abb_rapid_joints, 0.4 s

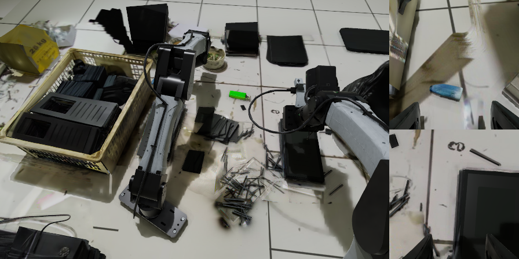R joints 30 109 87 -38 0 0, 410 7 121, 41 24 -88, 51 -86 0, 46. L joints 18 152 131 -70 -56 -93, 430 520 48, -27 78 -56, 94 34 1, 60. Camera -122 6 717, 48 32 -82, 55 -84 0
T_ROB_R: MoveAbsJ [29.9,109.4,86.5,-38.5,-0.2,-0.4], vmax, fine, tool0;
T_ROB_R: g_MoveTo 45.7;
T_ROB_L: MoveAbsJ [18.3,152.0,131.0,-70.4,-55.6,-92.5], vmax, fine, tool0;
T_ROB_L: g_MoveTo 60.1;

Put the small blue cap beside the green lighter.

T_ROB_R: g_MoveTo 46.1;
T_ROB_L: MoveAbsJ [19.2,151.5,129.1,-69.7,-56.6,-91.1], vmax, fine, tool0;
T_ROB_L: g_MoveTo 60.2;
